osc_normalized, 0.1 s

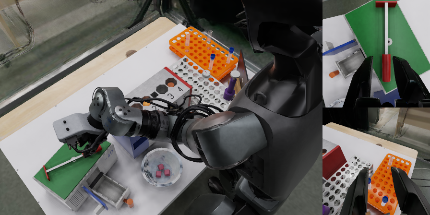R 259 -250 243, 79 49 -38, 52 -86 -2, 30. L 264 296 154, 14 51 -85, 97 -25 1, 27. Camera -75 345 773, 41 -36 -84, -66 -75 0

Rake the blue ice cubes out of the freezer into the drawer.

[0.000, 0.000, 0.000, 0.000, 0.000, 0.000, 0.27, 0.009, -0.005, 0.002, -0.016, 0.014, 0.015, 0.32]
